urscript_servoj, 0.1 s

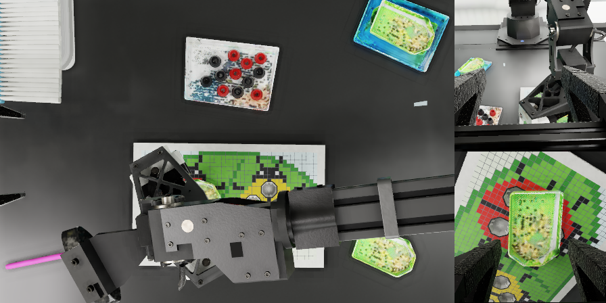R joints 8 37 -18 -1 72 -21, -66 45 51, 0 2 -100, 88 48 1, 58. L joints 0 -54 70 0 -14 0, -1 175 278, -1 -100 -4, -100 1 1, 59. Camera -4 -2 730, 1 -1 -100, -1 -100 1
servoj([0.1346, 0.6476, -0.3219, -0.0110, 1.2483, -0.3646]) # right
rq_move(5) # right
servoj([0.0024, -0.9403, 1.2228, 0.0010, -0.2391, -0.0066]) # left
rq_move(0) # left

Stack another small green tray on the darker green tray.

servoj([0.1402, 0.6691, -0.3195, -0.0191, 1.2387, -0.3566]) # right
rq_move(2) # right
